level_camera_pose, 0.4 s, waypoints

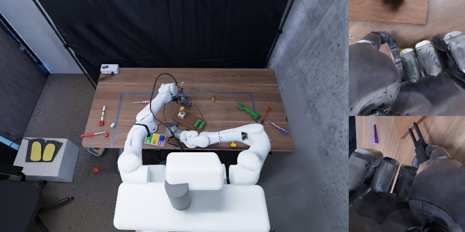R -27 1288 597, 26 72 65, 90 5 -43, 17, tips -48 -153 236, -46 -178 237, -25 -147 137, -3 -149 133, 15 -155 126. L 72 1285 775, 21 79 -58, -7 60 79, 0, tips -61 164 219, -65 169 222, -35 153 129, -16 156 127, 5 164 120. Camera 1321, -2 88 48, 100 2 0
R493822399526572565590505457017t500500500i500500500m500500500r500500500l500500500 L518821444521579442493560579000t500500500i500500500m500500500r500500500l500500500

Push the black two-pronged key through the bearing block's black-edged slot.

R493822399526572565590505457000 L518824443520579442492560579000
